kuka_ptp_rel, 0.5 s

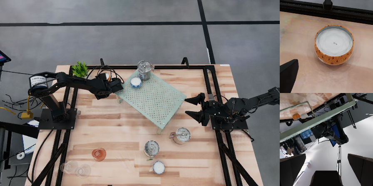R joints 17 11 4 4 27 27, 9 -213 216, 18 98 -5, -88 18 44, 80. L joints 22 99 47 -26 -49 -75, 230 233 66, 74 18 -64, 22 -98 -2, 79. Camera -255 10 934, 42 1 -91, 0 -100 0

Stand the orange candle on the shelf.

L: PTP_REL {A1 7.44, A2 5.80, A3 -2.70, A4 16.31, A5 2.02, A6 10.69}
L: GRIP(79.8)
